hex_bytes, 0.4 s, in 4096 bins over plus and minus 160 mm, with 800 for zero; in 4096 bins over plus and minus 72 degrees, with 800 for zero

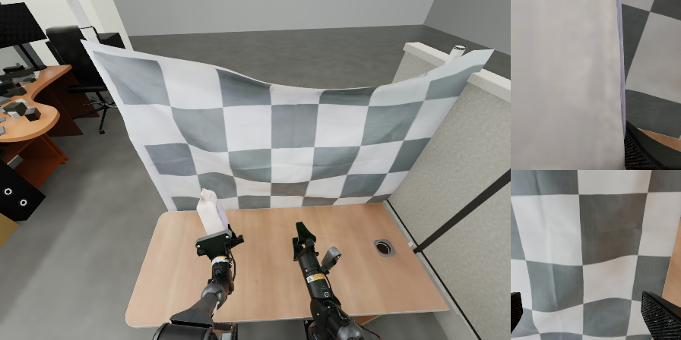R 125 646 337, -20 -1 98, -1 100 1, 99. L -155 718 393, -17 26 95, 96 -18 22, 68. Camera 857, -2 71 71, 100 3 0

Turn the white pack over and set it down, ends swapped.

80C8037FA80080080000270373888188D7DD402BBA
